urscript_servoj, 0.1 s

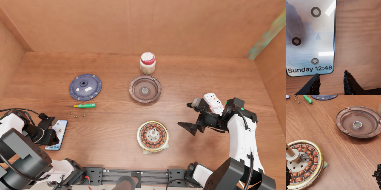R joints -26 75 51 -68 -61 -90, 245 -211 189, 41 76 -50, 88 -48 -1, 96. L joints 49 87 50 -61 4 49, 143 393 60, -3 -16 -99, -1 -99 16, 26. Camera -14 -22 825, 48 0 -88, 2 -100 1
servoj([-0.4478, 1.3052, 0.8908, -1.1914, -1.0580, -1.5683]) # right
rq_move(3) # right
servoj([0.8625, 1.5184, 0.8690, -1.0722, 0.0762, 0.8631]) # left
rq_move(187) # left

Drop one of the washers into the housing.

rq_move(0) # right
servoj([0.8900, 1.4927, 0.8701, -1.0769, 0.0657, 0.8904]) # left
rq_move(189) # left
